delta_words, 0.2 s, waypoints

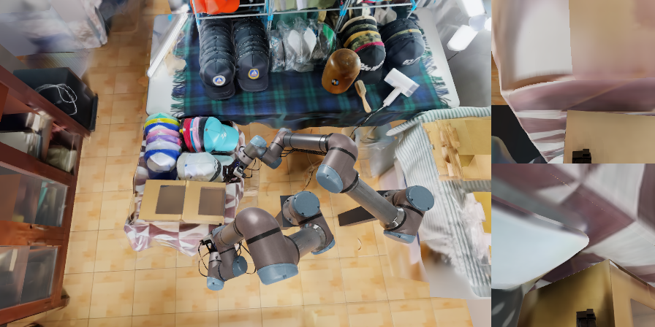R -126 1407 346, -63 51 -59, 68 0 -73, 0. L -138 1408 124, 0 50 86, -100 1 -1, 0. Camera 1456, 0 95 31, 100 0 0

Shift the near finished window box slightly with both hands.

R right 3 up 2 near 1 tipaway 0 L right 4 tipaway 0
